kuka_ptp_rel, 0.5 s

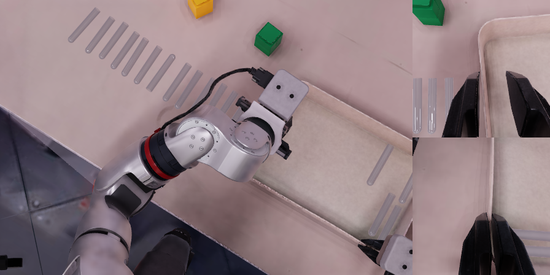R joints -25 -64 24 -2 25 0 70, 245 -128 43, 5 76 -65, 99 4 13, 4. L joints -48 27 -17 -8 -104 63 82, 352 76 72, 65 -8 -75, -11 -99 1, 24. Camera 70 41 922, 22 13 -97, 49 -87 0

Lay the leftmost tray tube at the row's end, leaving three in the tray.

R: GRIP(0.0)
L: PTP_REL {A1 -4.25, A2 -14.02, A3 -7.68, A4 7.34, A5 9.41, A6 -8.21, A7 0.52}
L: GRIP(24.8)
